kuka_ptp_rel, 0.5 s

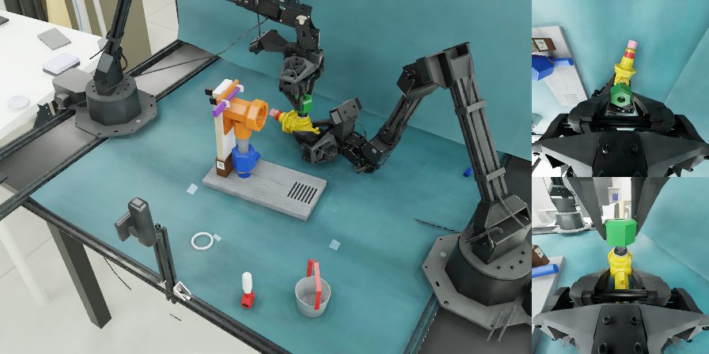R joints -26 40 33 -16 -69 7, 192 24 31, 22 97 -11, 98 -22 -1, 40. L joints 24 24 -10 0 73 -161, 193 33 112, 0 -5 -100, 100 8 0, 41. Camera -682 -439 796, 61 40 -69, 55 -84 0

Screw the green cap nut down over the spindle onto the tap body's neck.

R: GRIP(0.0)
L: PTP_REL {A1 -0.01, A2 0.77, A3 1.09, A4 0.00, A5 -1.82, A6 0.01}
L: GRIP(34.3)
